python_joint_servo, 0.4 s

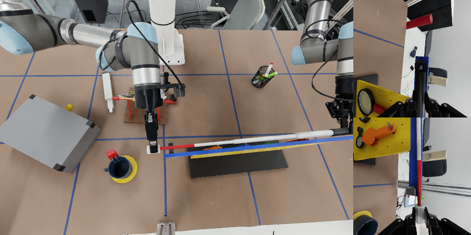R joints 39 -36 84 -69 65 -35, 731 -33 341, 85 5 -52, 52 5 86, 22. L joints -67 -94 -98 -146 -89 216, 694 594 328, 85 3 -52, 52 5 85, 22. Camera 849 3 804, -41 7 -91, 6 100 5
right.servo_j([0.678, -0.631, 1.459, -1.199, 1.130, -0.606])
right.gripper.move(0.022)
left.servo_j([-1.174, -1.639, -1.708, -2.540, -1.546, 3.774])
left.gripper.move(0.022)

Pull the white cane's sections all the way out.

right.servo_j([0.674, -0.641, 1.433, -1.162, 1.127, -0.585])
right.gripper.move(0.000)
left.servo_j([-1.169, -1.647, -1.697, -2.537, -1.534, 3.784])
left.gripper.move(0.000)
